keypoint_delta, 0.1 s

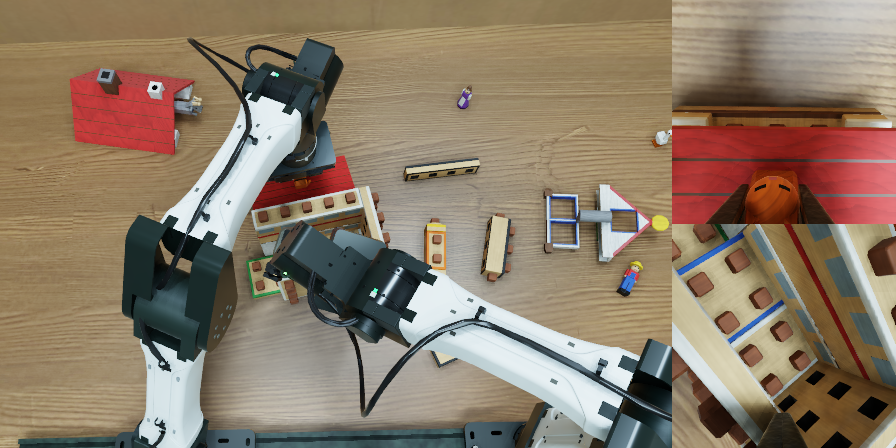R 9 748 217, -11 87 49, 32 -43 84, 0. L -55 787 371, -2 99 10, 97 0 23, 19. Camera 906, 0 94 34, 100 0 0

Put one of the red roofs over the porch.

R503523499511508484510510485 L499502500482500494519500503
